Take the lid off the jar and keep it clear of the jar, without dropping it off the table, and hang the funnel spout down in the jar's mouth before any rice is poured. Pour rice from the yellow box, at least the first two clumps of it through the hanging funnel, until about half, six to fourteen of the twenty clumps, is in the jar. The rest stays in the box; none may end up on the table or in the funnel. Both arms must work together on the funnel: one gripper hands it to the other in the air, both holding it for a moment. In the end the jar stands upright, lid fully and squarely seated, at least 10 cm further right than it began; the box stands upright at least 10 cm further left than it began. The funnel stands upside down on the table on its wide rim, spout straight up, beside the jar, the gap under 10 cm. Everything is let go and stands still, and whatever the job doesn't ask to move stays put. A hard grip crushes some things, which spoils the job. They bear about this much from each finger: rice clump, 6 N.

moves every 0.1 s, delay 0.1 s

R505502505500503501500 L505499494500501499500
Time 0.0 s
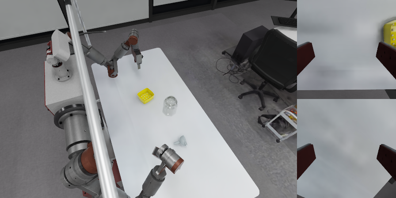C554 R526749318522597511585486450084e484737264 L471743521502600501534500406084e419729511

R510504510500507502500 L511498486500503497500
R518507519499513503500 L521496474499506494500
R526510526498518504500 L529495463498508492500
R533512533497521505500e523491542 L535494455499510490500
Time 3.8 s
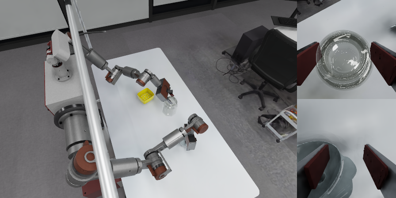C554 R562785353504598480505479402045e497725318 L540752433560579485475500403063e433725488

R499501500500499500463 L500500500500500500484
R500501500500499500483 L500500500500500500484
R499500500500500500487 L500500499500500500483
R499500500500500500487
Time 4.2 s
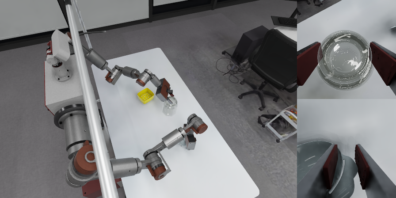C554 R562785353504598480505480402022e497726318 L540752433560579485475500403062e433725488

R500500500500500500487
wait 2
L500491500
L500482500
R500492500 L500480500
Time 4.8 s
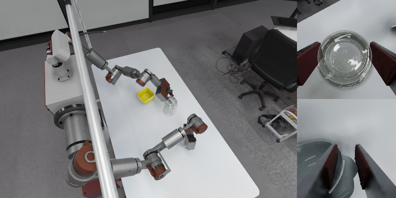C554 R562785353504598480505480402022e497726318 L539751434559579485475500403062e434725488

R500484499 L500479500
R500471500 L500488500
R501460500 L501497500
R501467500
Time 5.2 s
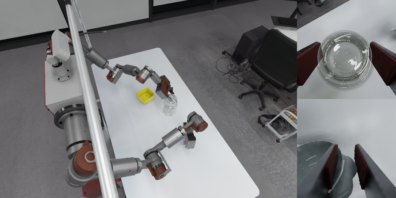C554 R560777353503598479506479402021e498725319 L539745434559579485475500403062e436722488

R500478500
R501489500
R501497500
hold
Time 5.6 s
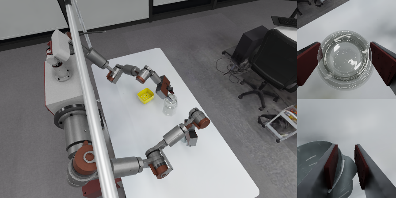C554 R560769353503598479506479402021e500723319 L539745434559579485475500403062e436722488

hold
R499495505502498498490 L492500498
R498491510505496495490 L485500495500502500490
R497484520510492491490 L472501491500504500490
R495478528513489487490 L459501488500504500490
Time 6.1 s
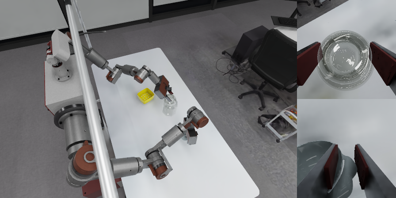C554 R561764357511598486509485402021e498724318 L535743432559579484473500404062e434724488

R494471536515487483490 L449502485500505500490
R493466541517485480490 L443502484500506500490
R492465542517484478490 L444512484504505508490e482519480
R491466541516485477490 L447522485507504515490e493512466
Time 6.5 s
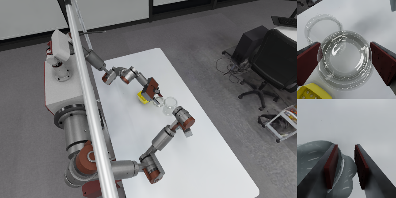C554 R559751373538592514529503404021e490733315 L513745426556580480466501406062e425733489

R491466543514486476490 L467538488502503506490
R491467545513487475490 L487553494498502495490
R490472548512489477490 L494561499496502492490e437536504
R489477550510491479490 L497562500495502492490e433534496
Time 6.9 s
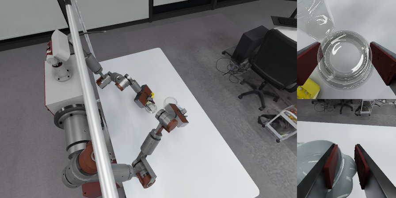C554 R556736393562566542550507414021e479741311 L501762421553582479461501408062e413742485

R488487553507494482490 L497546500497500497490
R487494555506495486490 L497528501
R488498549504496490490 L500517500e483508484
R490501542503497492490 L499515500e481508479
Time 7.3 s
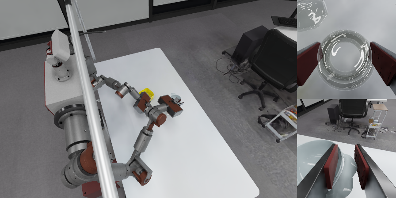C554 R551730415572544554559502419021e472745313 L501779422556579476460500408062e397750484

R493501529502498495490 L498511499
R496500518501499497490 L500507499
R498499509 L500503500
R499500502 Le495502494
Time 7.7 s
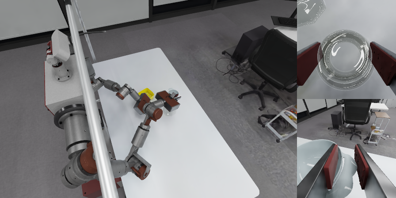C554 R549731426573538557561500421021e469745317 L500783422556579476460500408062e392752480

Le496502494
hold
hold
hold
